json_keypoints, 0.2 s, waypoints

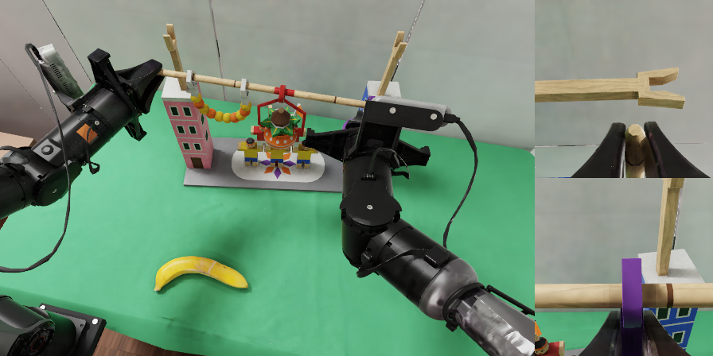R 379 -136 308, 94 1 -33, 2 -100 0, 10. L 379 194 339, 94 -34 0, 0 0 100, 10. Camera 10 -66 724, 49 11 -86, 21 -98 0
{"right": {"points": [265.9, -138.1, 347.9, 378.9, -121.6, 308.0, 379.3, -151.2, 308.0]}, "left": {"points": [266.3, 234.9, 339.1, 379.2, 194.2, 353.5, 379.1, 194.2, 323.9]}}

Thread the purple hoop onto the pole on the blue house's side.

{"right": {"points": [266.4, -116.3, 346.5, 379.6, -105.3, 307.1, 379.8, -125.3, 307.0]}, "left": {"points": [266.2, 234.1, 339.7, 379.0, 193.4, 349.6, 379.0, 193.3, 329.6]}}
